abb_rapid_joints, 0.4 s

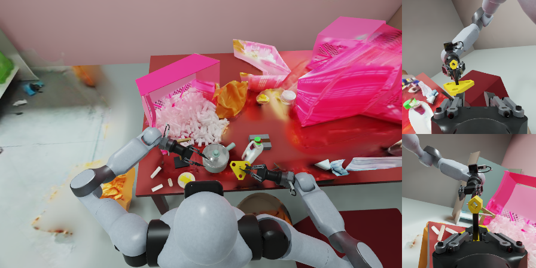R joints -102 25 52 108 50 28 -60, 346 -211 261, 36 93 -8, 89 -32 32, 11. L joints -6 -44 47 -88 -51 -26 69, 375 -38 282, -42 -88 -25, -78 48 -41, 37. Camera -115 19 1256, 56 -4 -83, -6 -100 0
T_ROB_R: MoveAbsJ [-102.3,24.9,52.0,108.1,50.1,28.1,-59.9], vmax, fine, tool0;
T_ROB_R: g_MoveTo 10.6;
T_ROB_L: MoveAbsJ [-5.7,-44.1,47.5,-87.6,-51.1,-25.7,69.4], vmax, fine, tool0;
T_ROB_L: g_MoveTo 37.2;

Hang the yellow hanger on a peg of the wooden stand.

T_ROB_R: MoveAbsJ [-83.1,21.8,33.6,108.3,45.6,28.0,-59.2], vmax, fine, tool0;
T_ROB_R: g_MoveTo 0.0;
T_ROB_L: MoveAbsJ [-6.6,-44.0,48.8,-87.6,-51.5,-26.1,69.1], vmax, fine, tool0;
T_ROB_L: g_MoveTo 36.7;
